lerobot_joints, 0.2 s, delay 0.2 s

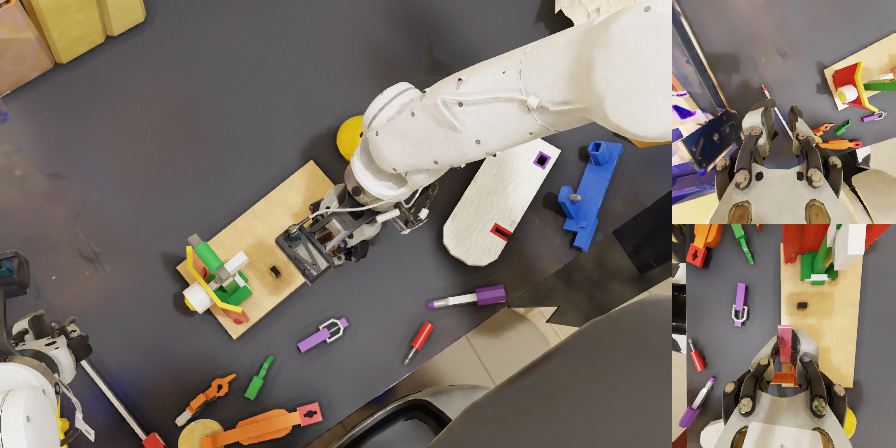R joints 23 -75 -67 -85 -14 -26 -13, 401 -56 54, -6 59 -80, 99 11 0, 16. L joints -6 -25 13 -112 -2 25 -43, 468 246 177, 47 -17 -87, -35 -94 0, 15. Camera 208 46 1001, 22 -15 -96, -56 -83 0
{"right_j1.pos": 23.0, "right_j2.pos": -75.0, "right_j3.pos": -66.7, "right_j4.pos": -85.3, "right_j5.pos": -13.9, "right_j6.pos": -26.1, "right_j7.pos": -12.9, "right_grip.pos": 13, "left_j1.pos": -6.5, "left_j2.pos": -24.7, "left_j3.pos": 13.3, "left_j4.pos": -111.5, "left_j5.pos": -1.8, "left_j6.pos": 24.9, "left_j7.pos": -43.4, "left_grip.pos": 13}

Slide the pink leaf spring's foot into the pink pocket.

{"right_j1.pos": 22.1, "right_j2.pos": -75.4, "right_j3.pos": -66.6, "right_j4.pos": -83.7, "right_j5.pos": -13.8, "right_j6.pos": -27.1, "right_j7.pos": -13.1, "right_grip.pos": 11, "left_j1.pos": -6.5, "left_j2.pos": -24.7, "left_j3.pos": 13.3, "left_j4.pos": -111.5, "left_j5.pos": -1.8, "left_j6.pos": 24.9, "left_j7.pos": -43.4, "left_grip.pos": 13}
